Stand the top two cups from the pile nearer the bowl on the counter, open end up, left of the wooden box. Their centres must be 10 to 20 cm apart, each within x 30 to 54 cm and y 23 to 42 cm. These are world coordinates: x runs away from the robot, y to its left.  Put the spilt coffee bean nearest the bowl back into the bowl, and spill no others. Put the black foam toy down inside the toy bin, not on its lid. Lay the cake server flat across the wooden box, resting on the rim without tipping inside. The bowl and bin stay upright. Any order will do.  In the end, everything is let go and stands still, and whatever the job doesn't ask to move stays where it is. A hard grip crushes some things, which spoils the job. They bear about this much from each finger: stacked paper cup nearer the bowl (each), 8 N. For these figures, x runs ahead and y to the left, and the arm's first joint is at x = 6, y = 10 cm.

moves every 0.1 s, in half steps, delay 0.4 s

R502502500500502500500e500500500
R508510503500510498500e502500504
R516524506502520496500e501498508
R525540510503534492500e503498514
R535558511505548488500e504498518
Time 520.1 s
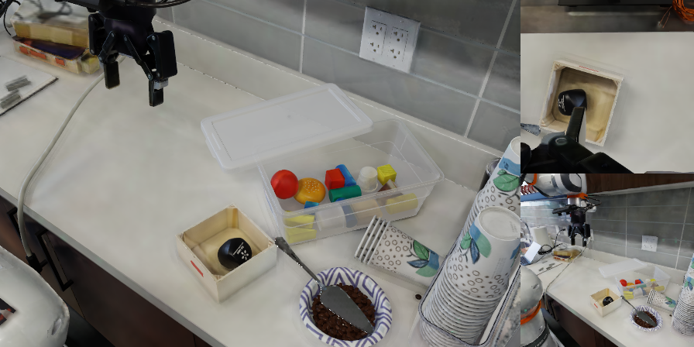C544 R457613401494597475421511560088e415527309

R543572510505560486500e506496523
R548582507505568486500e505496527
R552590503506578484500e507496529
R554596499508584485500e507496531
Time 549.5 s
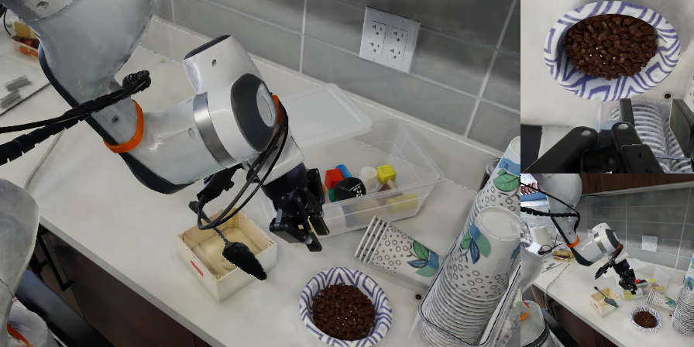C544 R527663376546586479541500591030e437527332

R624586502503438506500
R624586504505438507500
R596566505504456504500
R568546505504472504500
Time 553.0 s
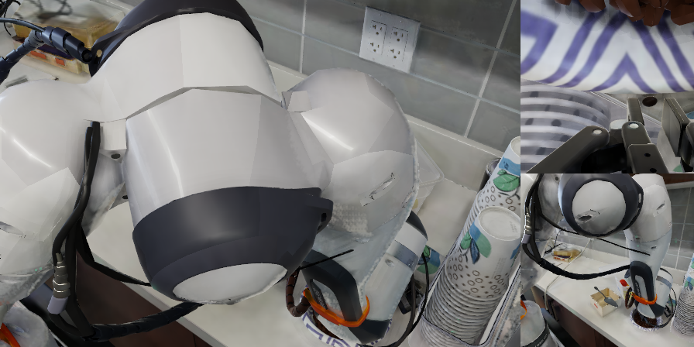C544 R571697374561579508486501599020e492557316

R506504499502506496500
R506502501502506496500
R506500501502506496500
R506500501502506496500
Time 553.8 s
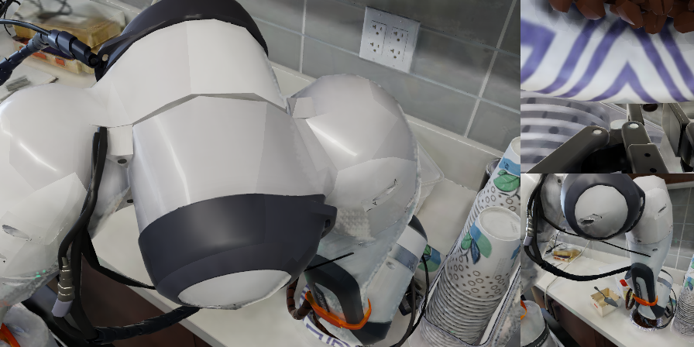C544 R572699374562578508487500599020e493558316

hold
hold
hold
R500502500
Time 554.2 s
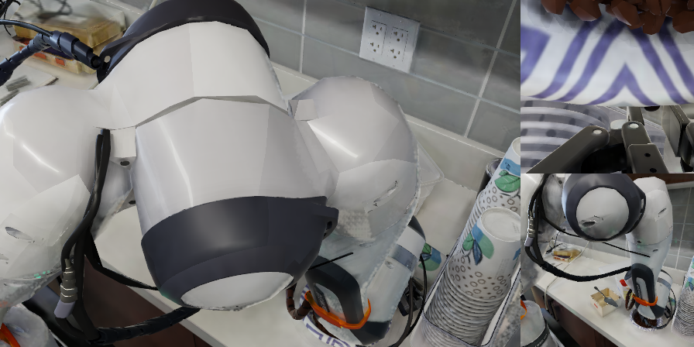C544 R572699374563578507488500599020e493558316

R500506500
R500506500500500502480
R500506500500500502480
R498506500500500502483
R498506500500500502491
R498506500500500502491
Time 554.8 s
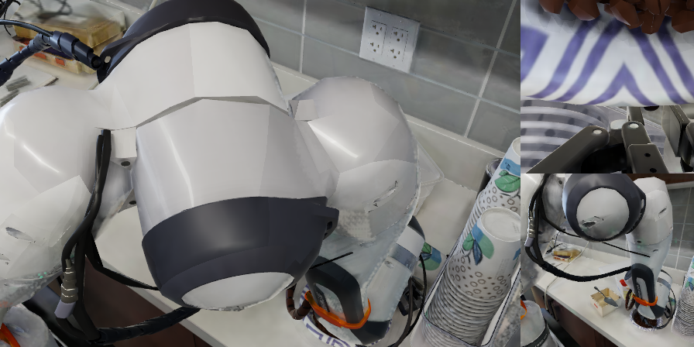C544 R572699374563577507488500599019e493558316

R496506500500500502491
R496506500
R496506500
R496506500
R496506500
R496506500
R496506500
R496506500
R496506500
R496506500
R496506500
R496506500
R496506500
R488498499
R480490496
R460470494
R441450490
R417426486
R408404477500504502491
R407398467501516510491
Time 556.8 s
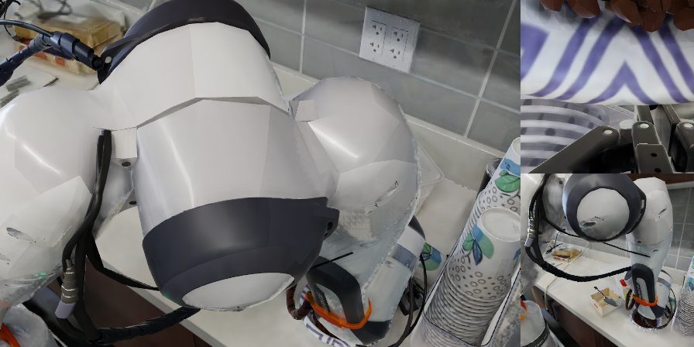C544 R572699374563577507488500599009e492557316

R408402457500528516491
R408418453499538526491
R411434449499544532491
R413448447500548538491
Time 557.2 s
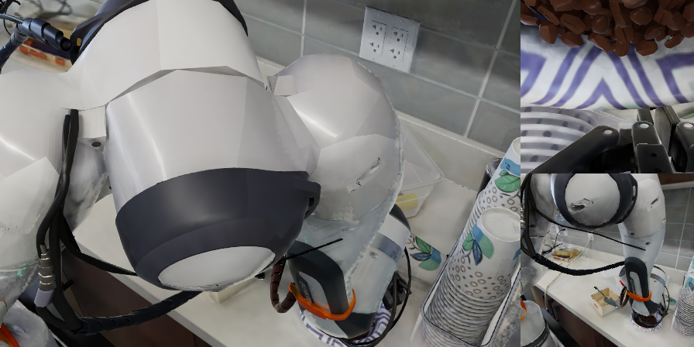C544 R563695375560580508488498599009e488553317

R418454452500548536491
R436460460499534526491
R439470464500530524491
R441478466500528524491
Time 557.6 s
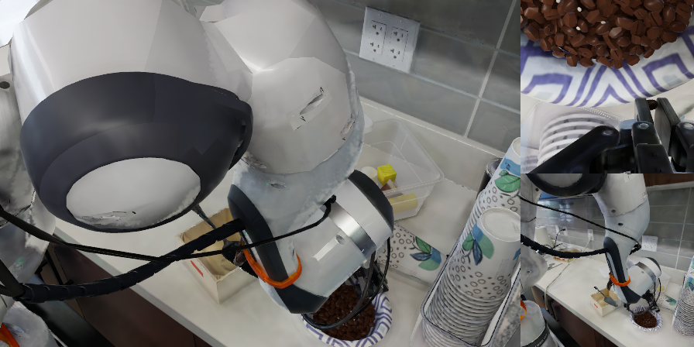C544 R552687371547588500510495599009e477543319

R451502471498522518491
R465520470495514510491
R476540474494506503491
R486554481496504502491
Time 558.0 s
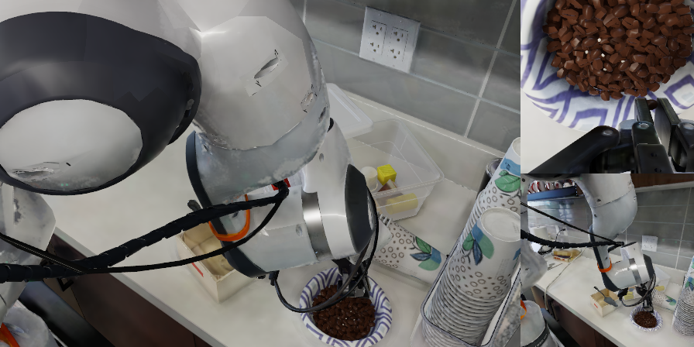C544 R542685368527596494534497594009e471538321

R493544487
R502524496
R510506501
R514492501499500494491
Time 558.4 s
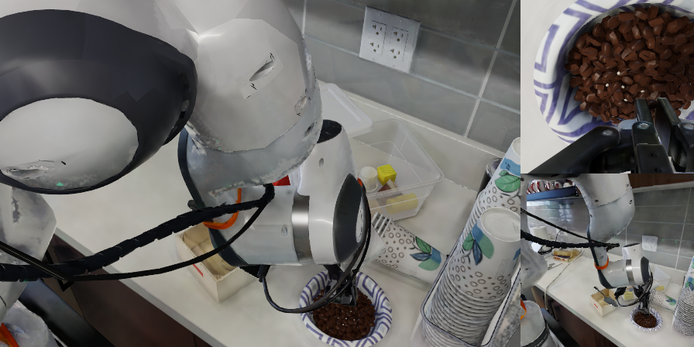C544 R538689365522597492539499592009e471538321

R512486499497500494491
R510486499497500494491
R508488497497500494491
R507488495
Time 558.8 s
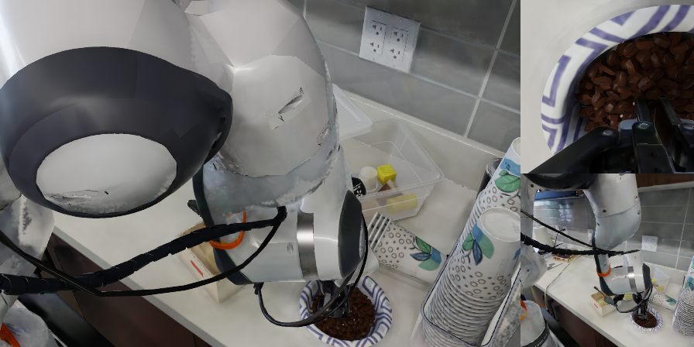C544 R536695364520598492539500592009e476541320

R503490492
R501492492
R499494494
R496498496
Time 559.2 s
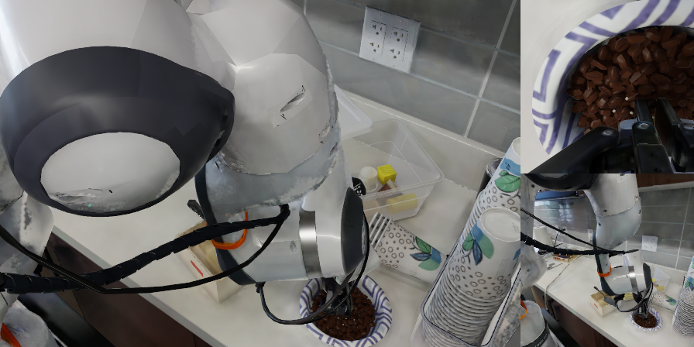C544 R537694365521597492539499592009e476541320

R492500497
R492502497
R492502499
R494502499
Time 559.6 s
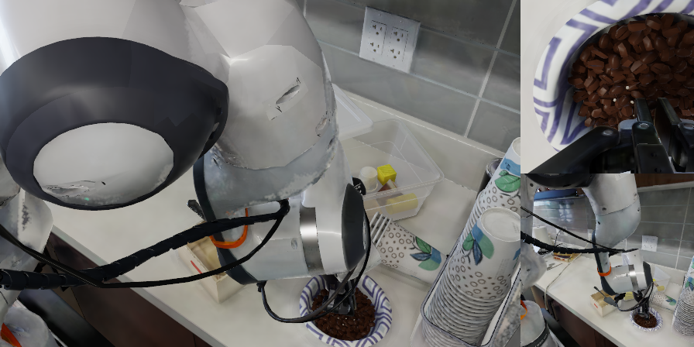C544 R539693364523597490539500592009e475541321

hold
hold
hold
hold
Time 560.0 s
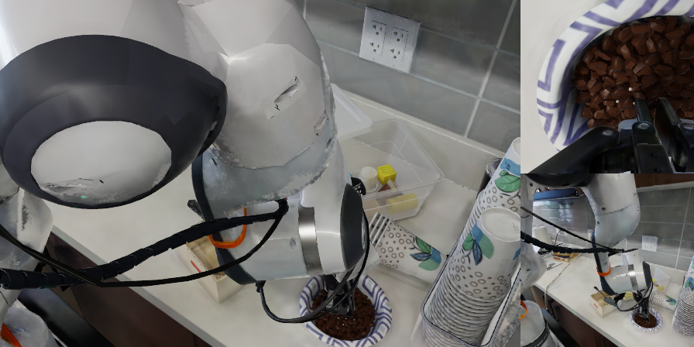C544 R538693364523597490539500592009e475541321

R502498500502500500514
R500500502502500500513
R500500502502500500513
R500500502502500502505
hold
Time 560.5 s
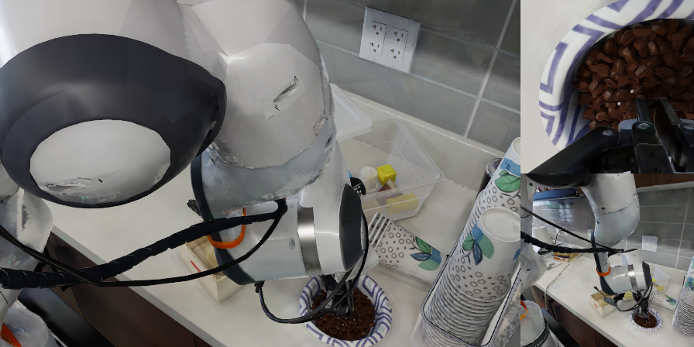C544 R538693364523597490539500592009e475540321

hold
hold
hold
hold
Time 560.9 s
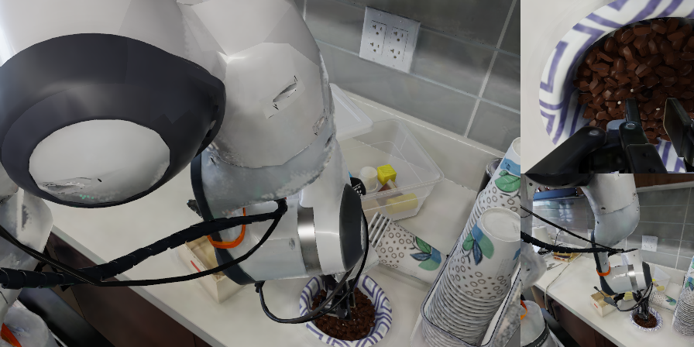C544 R538693364523597490539500592022e475540321

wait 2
R500462500500498500500
R502422498498498498500
R508390497494498483509
R513370491485498466509
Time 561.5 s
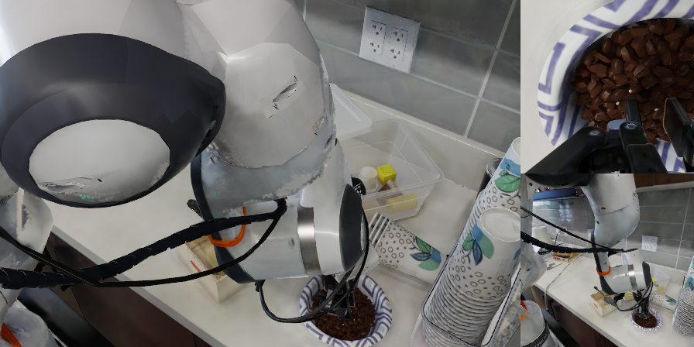C544 R538693364522597490540500592022e474540321

R513366487479496450521
R517366490474498439513
R523372490473500431525
R531374491471500429516
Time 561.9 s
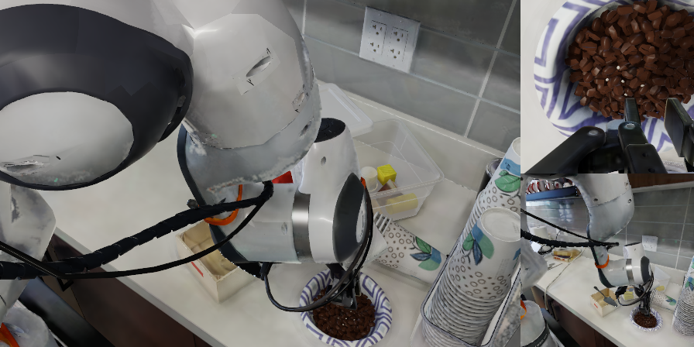C544 R540685365524597491539499592027e468536322

R541382494473500425522
R547388497473500425516
R554398501475498423515
R558406506477496423507
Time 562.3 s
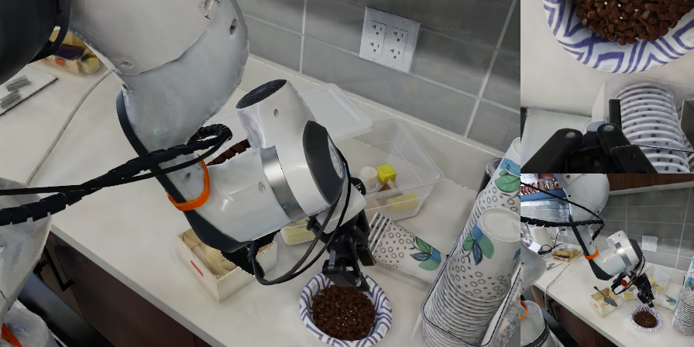C544 R543667364549585482536499593047e451529327

R563416512479494424513
R565422516481492426507
R566432523483490428514
R568440529485488430510
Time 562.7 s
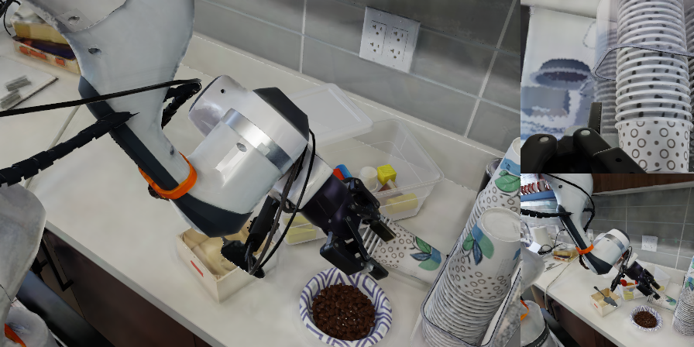C544 R549653361575560470535502594071e441527331

R551466533493490449507
R535490538501490470500
R522500538508492485500
R520494540509492489500
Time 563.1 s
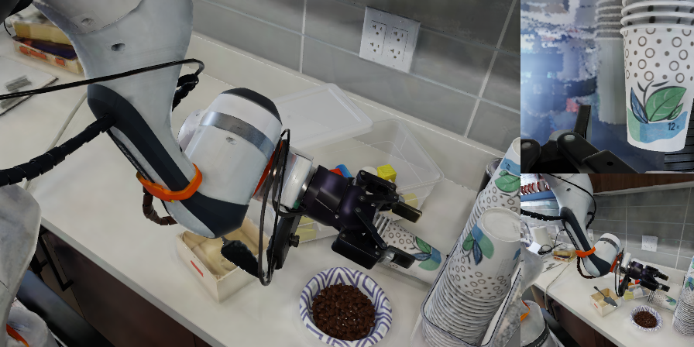C544 R558639358591524465535504594084e445528333

R518490538509492491500
R518490538509492491500
R515496530507494495500
R510502519504498496500
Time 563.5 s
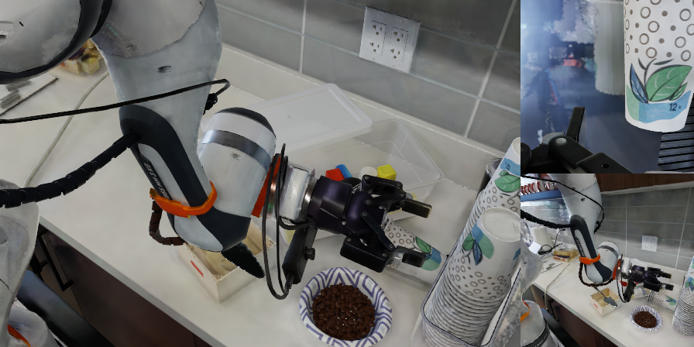C544 R561638358593509466534505594088e454531333

R507506507
R504506500
R500504498
R500500496
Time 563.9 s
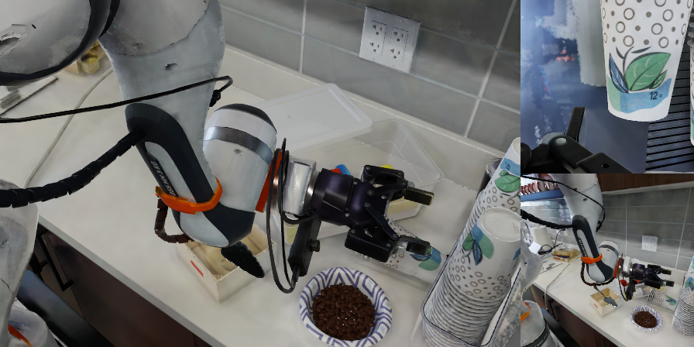C544 R563636363595507469531500595088e456532333

R498496498
R498494498
R498496500
R498496498
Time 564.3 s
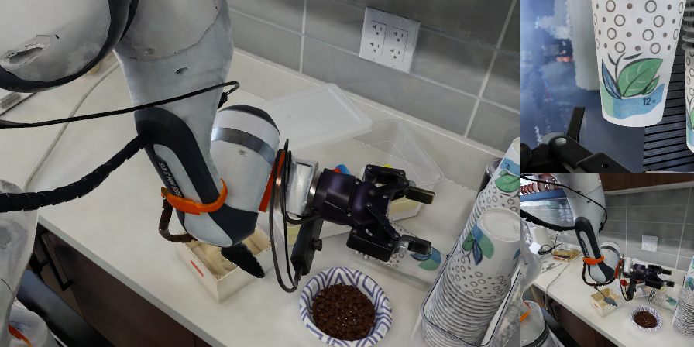C544 R563637363595507469531500595088e457532333

R498496498
R498496498
R498496498
R498494500
R498496500
R498496500
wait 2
R496502498
R496502498
R496502498
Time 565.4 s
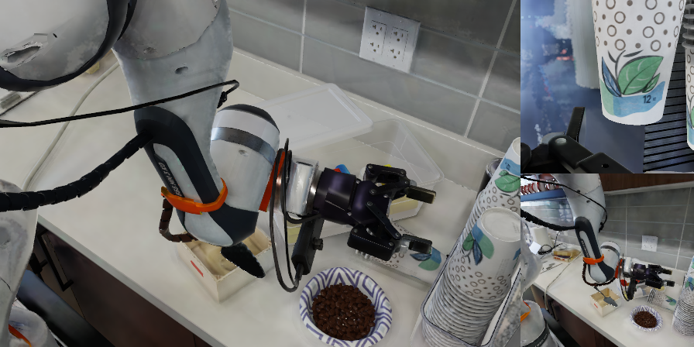C544 R563636363595506469531499595088e457532333

R525508488497500494500
R554512481493500485500
R581518476492500477500
R599534475492500475500
R598542481498500480500
R590544485499500486500e617572477
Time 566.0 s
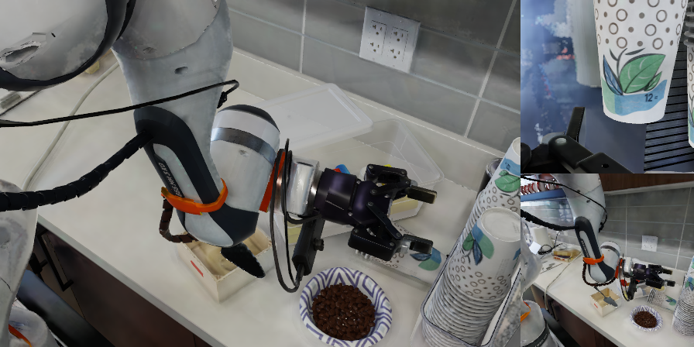C544 R564635362595504469531500595088e459533333

R575536489503502492500e589558473
R565526488505502494500
R549518491504502496488
R532512497502502498488
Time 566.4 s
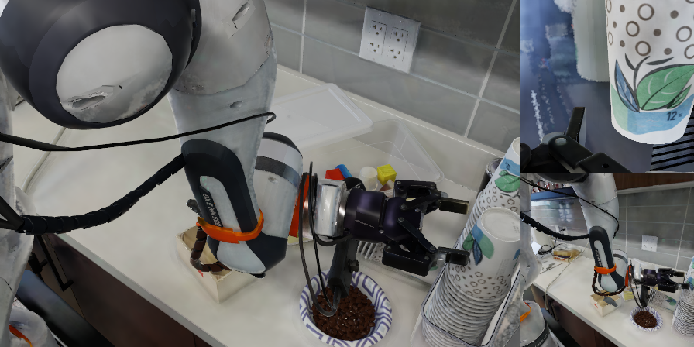C544 R575635357595492470530502595088e469538332

R520512502502500500489
R514512503
R512512503
R512514503
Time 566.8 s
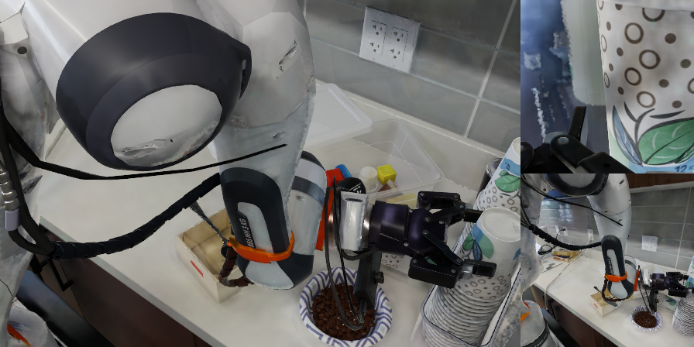C544 R583638355595489469531500595081e477543329

R512512501
R510510499
R506506499
hold
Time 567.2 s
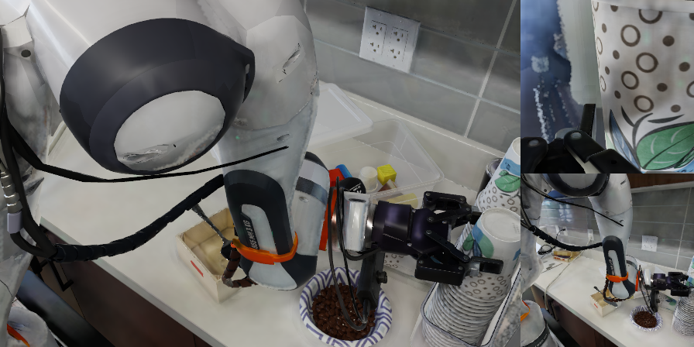C544 R584638355595489470530500595075e477543329

hold
R498498502
R496496502
R498498500
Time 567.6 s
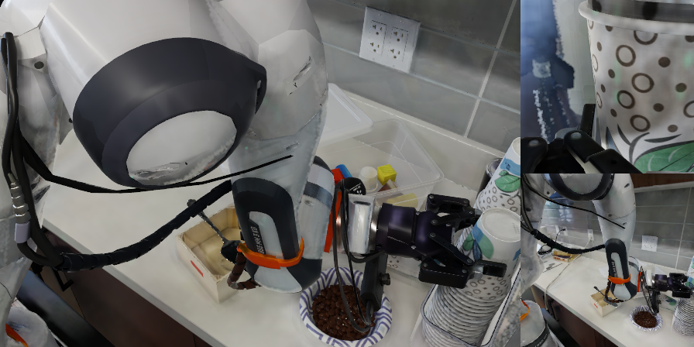C544 R585640355595490469531500595075e479544328

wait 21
R498504500
R498510500
R498512500
R500516500
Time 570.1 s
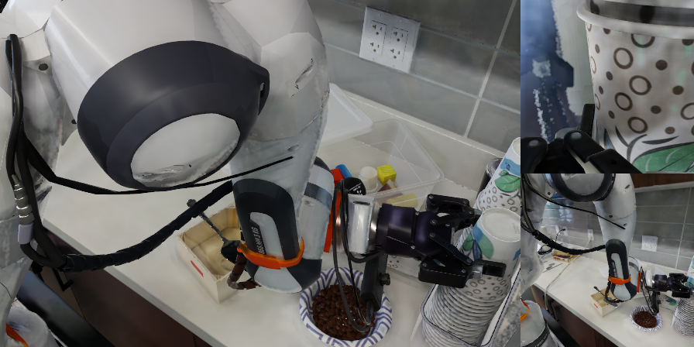C544 R585640355595490469531500595075e480545328

R502522500e530524481
R502524500e533528475
R504530502
R506534501
R506530501
R508528501
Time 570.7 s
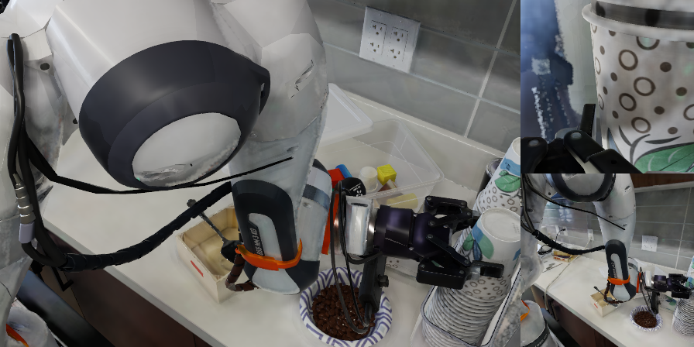C544 R584640355595489470530501595075e480545328

R510528501e539536468
R510528501e540536464
R510532499
R512534497
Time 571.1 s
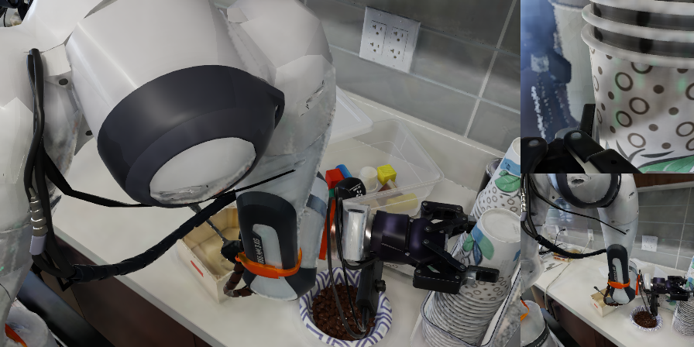C544 R584643355595489470530501595075e483548326

R512532499
R512538499504504504500
R512544497504504504500e539542472
R512546497504504504500e541544470
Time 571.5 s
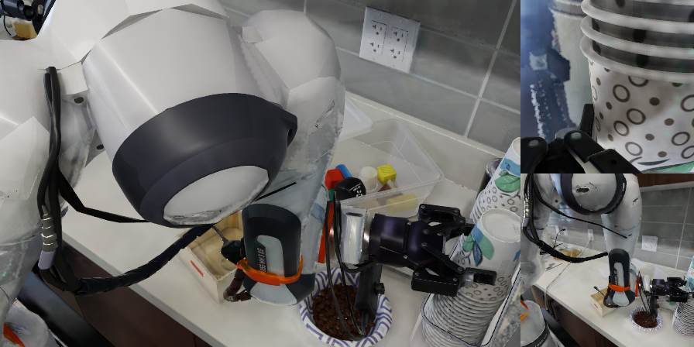C544 R583644356595488471529501596075e485549325

R512546497503504506500
R500500500500500500500
hold
hold
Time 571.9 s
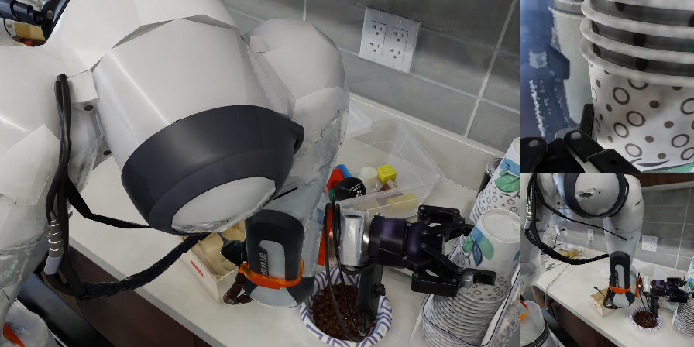C544 R583645356595486471529501596075e486551324

hold
hold
Re499500506
R502490498502502502500
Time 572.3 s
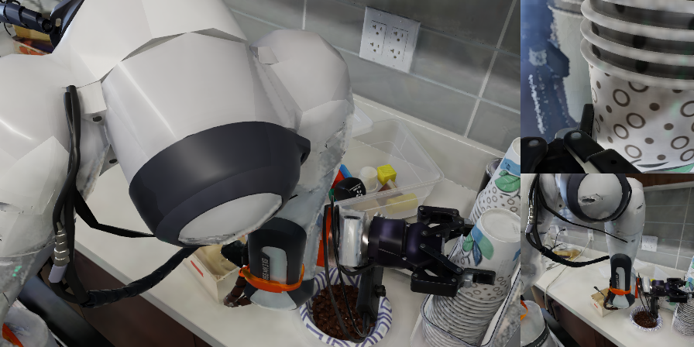C544 R583644356595485471529502596075e487552323

R502476500504504502500e483482488
R502444500506504505500e457458486
R502414496506504505500
R501386494504504504500
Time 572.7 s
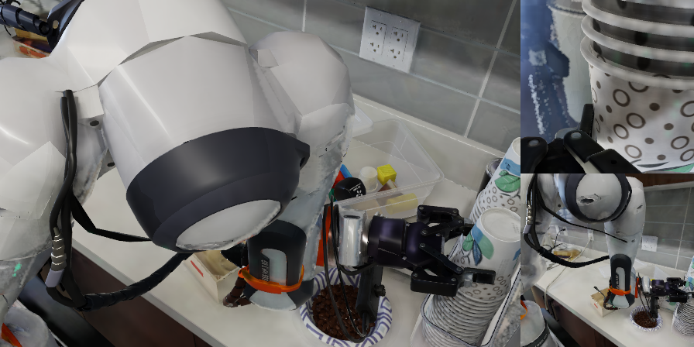C544 R583644356595485471529501596075e487551321

R497366494
R490356495
R486352495
R485390492
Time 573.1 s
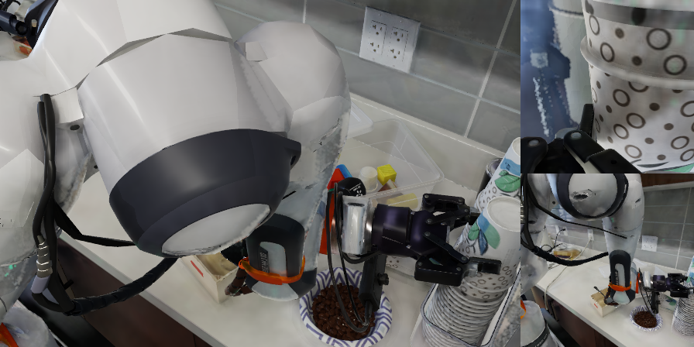C544 R584638356594486470531499595075e483548319

R485430492
R487468493
R491492493
R497500494506502503500
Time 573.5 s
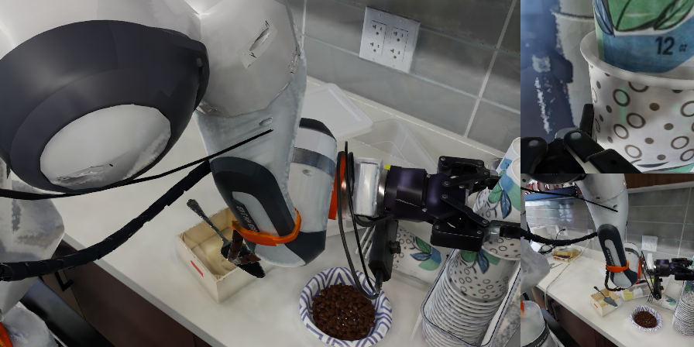C544 R585619357594487469531499595075e469537321

R498498496506502503500
R500494498506502503500
R500490500
R502490502
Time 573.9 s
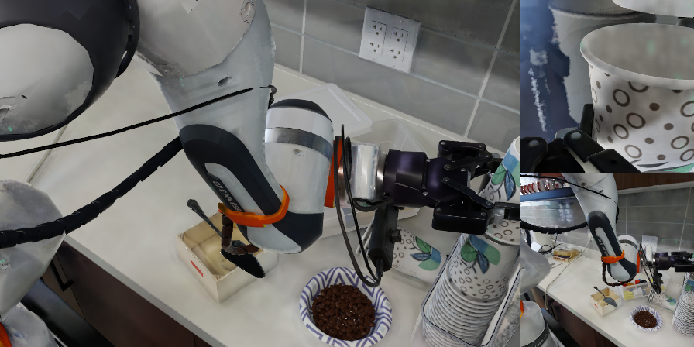C544 R583613356594486470530502595075e460532324

R504492504
R504496502
R504500502
R504502502
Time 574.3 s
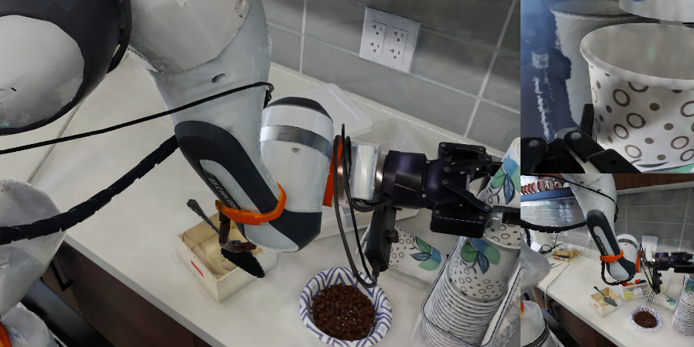C544 R583613355594488469531501595075e459532325

R504504502
R502504500
R502504500
R502504500
